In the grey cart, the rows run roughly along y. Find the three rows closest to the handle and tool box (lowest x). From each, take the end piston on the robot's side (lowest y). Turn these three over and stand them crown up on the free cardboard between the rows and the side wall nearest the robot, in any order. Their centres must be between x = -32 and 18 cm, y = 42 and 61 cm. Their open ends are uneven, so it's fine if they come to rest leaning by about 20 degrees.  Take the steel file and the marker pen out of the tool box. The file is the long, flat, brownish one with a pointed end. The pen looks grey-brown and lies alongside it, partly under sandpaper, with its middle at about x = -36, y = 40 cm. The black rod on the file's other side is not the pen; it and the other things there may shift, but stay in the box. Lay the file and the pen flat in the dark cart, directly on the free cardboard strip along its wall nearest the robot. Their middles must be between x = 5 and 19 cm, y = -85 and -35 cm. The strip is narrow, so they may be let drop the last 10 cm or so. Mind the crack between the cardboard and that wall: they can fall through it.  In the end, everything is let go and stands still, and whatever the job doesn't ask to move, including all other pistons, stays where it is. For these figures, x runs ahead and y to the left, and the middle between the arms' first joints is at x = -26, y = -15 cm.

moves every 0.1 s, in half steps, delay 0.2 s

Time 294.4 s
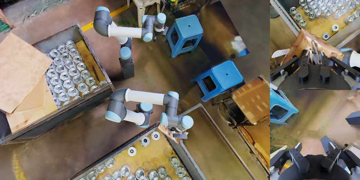C576 R554834466498600498463498407085 L579810246494598479401496511033

L499586491484504502500
L499570491488504502500
L497556490494502500500
L497546490
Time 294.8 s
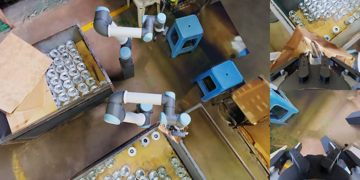C576 R554834466498600498463498407085 L579823245492595471401496514033

L498540488
L496538488
L497528490
L498518493
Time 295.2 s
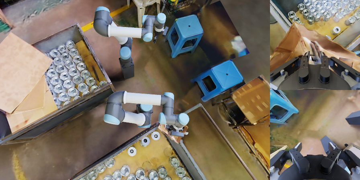C576 R554834466498600498463498407085 L579828245493595470401497514033

L497510497
L499506497
hold
hold
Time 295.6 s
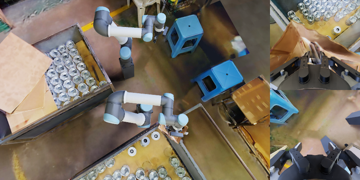C576 R554834466498600498463498407085 L579831244493595470401497514033

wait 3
L502500501500486500492
L504500501500474500492
L506500502500462500492
L507498503500454500490
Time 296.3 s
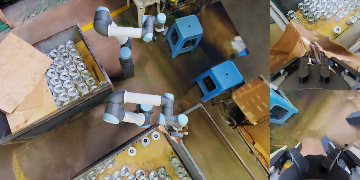C576 R554834466498600498463498407085 L578831243493595470401497512032

L507498503500462500500
L506498502500474500500
L504498501500484500475
L504500501500492500477
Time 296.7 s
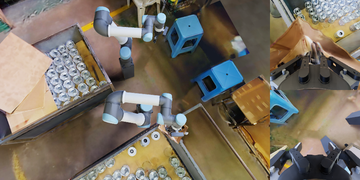C576 R554834466498600498463498407085 L579831243498595469400497495022

L501500503500496500478
L501500503500498500478
L501500503500498500485
L501500503500500500485
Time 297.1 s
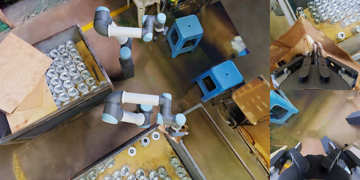C576 R554834466498600498463498407085 L579831244499595469400497492014

L500500500500500500485
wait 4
L499486504
L498472506
L492456510
L489442511
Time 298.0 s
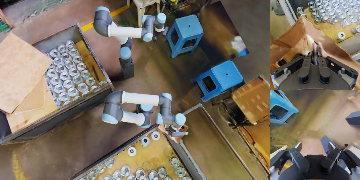C576 R554834466498600498463498407085 L579831244499595469400497492014

L484428513
L478420513
L475404509
L474392505
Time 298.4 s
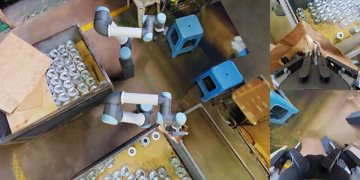C576 R554834466498600498463498407085 L578824245499595469400496492014

L474380501
L475374497
L479384494
L483398495
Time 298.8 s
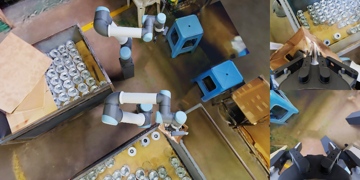C576 R554834466498600498463498407085 L574811246499595469400496492014

L487428495
L493454497
L496474499
L498486499
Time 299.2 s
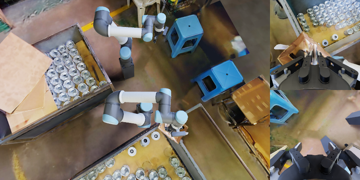C576 R554834466498600498463498407085 L572800245499595469400496492014

L500492500
L501494498
L501496498
hold
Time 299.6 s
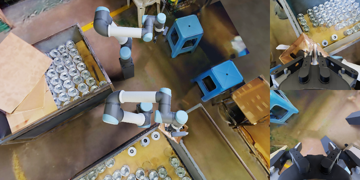C576 R554834466498600498463498407085 L572799245499595469400497492014

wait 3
L477502487500510500490
L455502472500520500490
L414502447499536502490
L378502428499552502490
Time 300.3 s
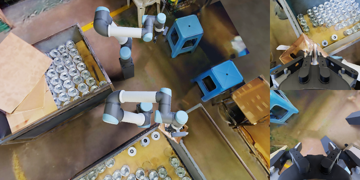C576 R554834466498600498463498407085 L571798244499595469400497493014

L338502419499564502490
L310502415499574502490
L286502427499580504490
L272502440500584504490
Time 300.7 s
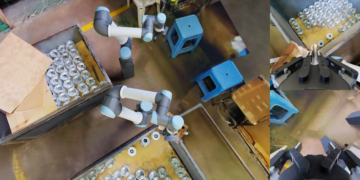C576 R554834466498600498463498407085 L556798235491595470401496516014

L262502465500584504490
L257502484500584504490
L258502510500584504490
L258502530500584504490
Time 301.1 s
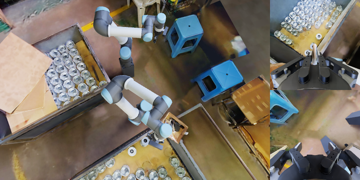C576 R554834466498600498463498407085 L532798229481595474411495545014

L263502555501584503490
L269504575501584503490
L278504600501582503490
L286504618501582503490
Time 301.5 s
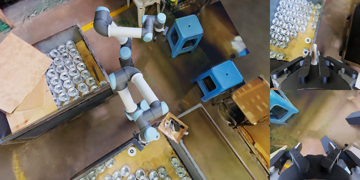C576 R554834466498600498463498407085 L503799231472595483432493573014

L301506639501580503490
L312508656503580503490
L329508673503580503490
L343510687503578503490
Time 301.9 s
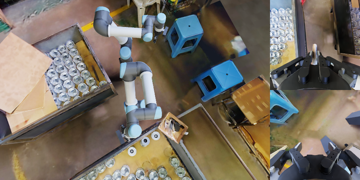C576 R554834466498600498463498407085 L477799244467594494460493592014

L358512698504576501490
L369512707504576501490
L380514713504574501490
L387514718504572501490
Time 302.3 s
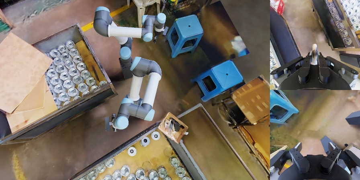C576 R554834466498600498463498407085 L457799265466594505492491599014

L391516722504568501490
L393516722504566500490
L395518723504562500490
L395518723504558500490
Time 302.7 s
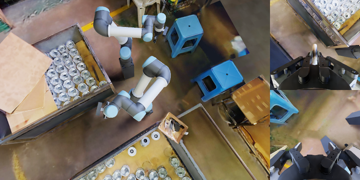C576 R554834466498600498463498407085 L442801290469594517522490597014

L397518724504554500490
L397518724504552500490
L398520722504548500490
L396520721504544501490
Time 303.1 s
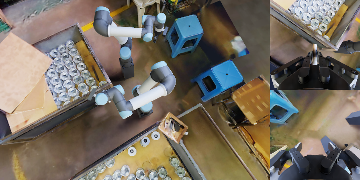C576 R554834466498600498463498407085 L429803317475593526546488588014

L396522721504542501490
L396524721502538501490
L396526721503536499490
L396526721503532499490
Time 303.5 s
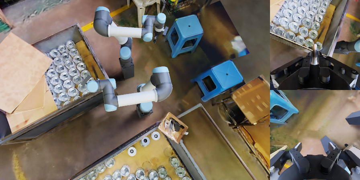C576 R554834466498600498463498407085 L416805343480593531562487578014

L396528721503530499490
L396530721503526499490
L395532719503524499490
L395534719503522499490
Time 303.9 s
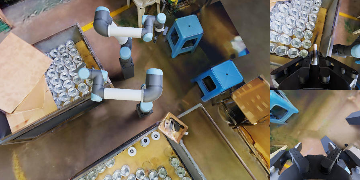C576 R554834466498600498463498407085 L402808373486592535573486567014

L395536719503520499490
L395538717503520499490
L395540717503518499490
L395542717503518499490
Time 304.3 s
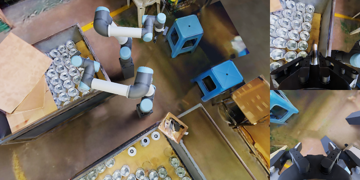C576 R554834466498600498463498407085 L389812399490592537579485560014

L397546713503516499490
L399550712503514499490
L409576694503512499490
L418600676503510499490
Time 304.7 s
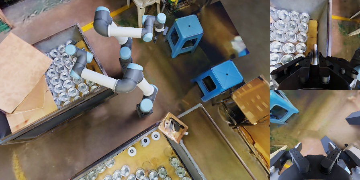C576 R554834466498600498463498407085 L377816421492592539582484554014

L436630640503508499490
L451654609503506499490
L463672582
L472680566
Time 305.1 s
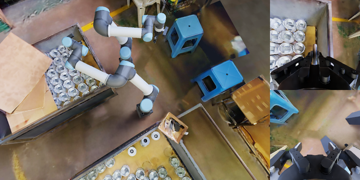C576 R554834466498600498463498407085 L366829445494591540585483550014

L476686555
L478690550
L481690544
L484688541
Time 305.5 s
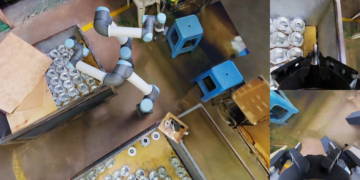C576 R554834466498600498463498407085 L363847452495591541585483549014

L488668530
L492650520
L496626511
L498608506
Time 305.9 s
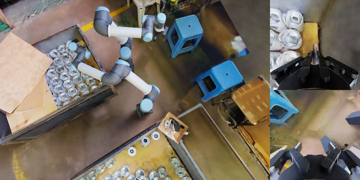C576 R554834466498600498463498407085 L360868457495591541585483549014

L501578503
L503552499
L503532499
L503520497
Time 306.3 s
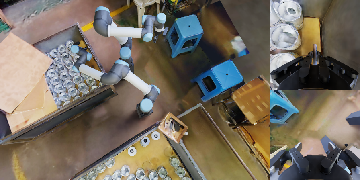C576 R554834466498600498463498407085 L360881458495591541585483549014

L501512498
L501510496
L501508498
L501506498
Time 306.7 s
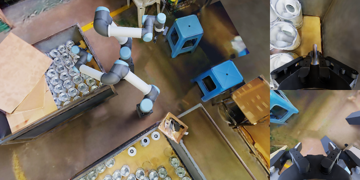C576 R554834466498600498463498407085 L360883458495591541585483549014

hold
hold
hold
hold
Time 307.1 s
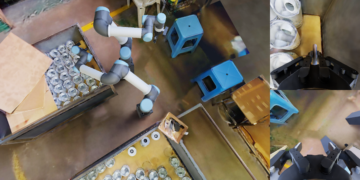C576 R554834466498600498463498407085 L360884458495591541585482549014

hold
L500498500500500500514
L500498500500500500513
L500498500500500500513
L500498500500500500513
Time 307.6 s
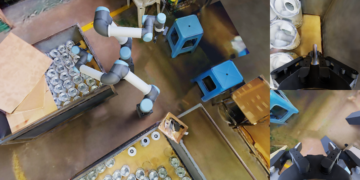C576 R554834466498600498463498407085 L360884458495591541585482549014

L500498500500500500506
hold
hold
hold
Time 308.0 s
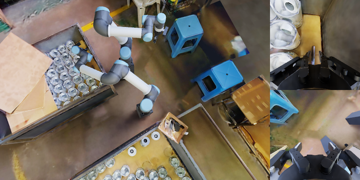C576 R554834466498600498463498407085 L360884458495591541585482549027

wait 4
L500470500
L500442500
L502398494498500499500
L504360489
L521340459488502497514
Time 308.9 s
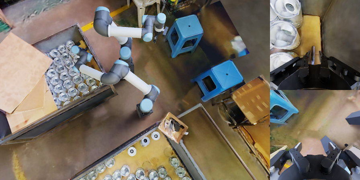C576 R554834466498600498463498407085 L360881458495591541585482549027

L536330430481502495514
L553332398471504491528
L567338374465504491527
L575342358461506489528
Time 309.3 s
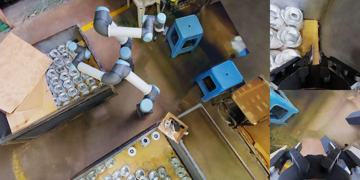C576 R554834466498600498463498407085 L362865454497593537585483550034

L579346348459506488527
L577356352459506488530
L575366360462506487529
L561388382469504490517
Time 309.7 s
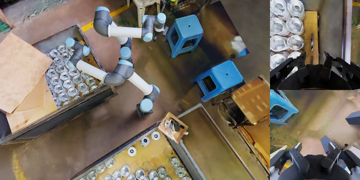C576 R554834466498600498463498407085 L371846438502598522586487550062

L551408404475504492515
L535436434483502495500
L521458459490502498500
L511476478
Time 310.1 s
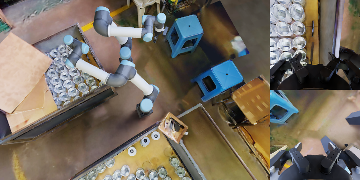C576 R554834466498600498463498407085 L378833424507599508586490550084

L506486490
L502490494
L501494496
L501496498
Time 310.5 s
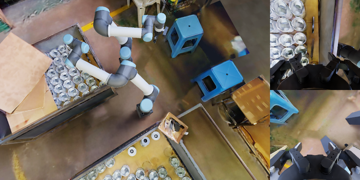C576 R554834466498600498463498407085 L380829420508600505586491550084

hold
hold
hold
hold
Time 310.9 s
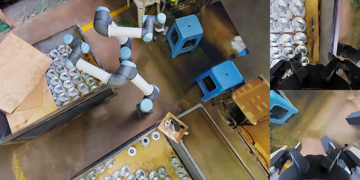C576 R554834466498600498463498407085 L380828420507600505586491550084

hold
hold
hold
hold
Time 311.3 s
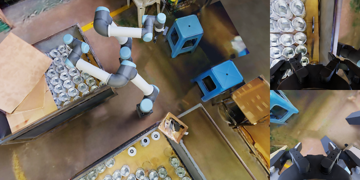C576 R554834466498600498463498407085 L380828420507600505586491550084

hold
hold
hold
hold
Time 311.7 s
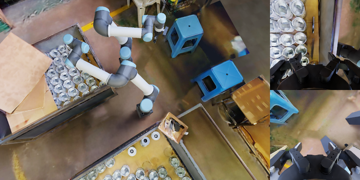C576 R554834466498600498463498407085 L380829420507600505586491550084

hold
hold
hold
hold
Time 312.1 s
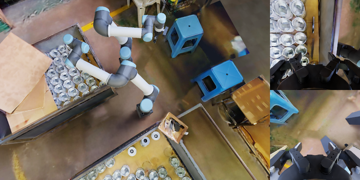C576 R554834466498600498463498407085 L380829420507600505586491550084

done
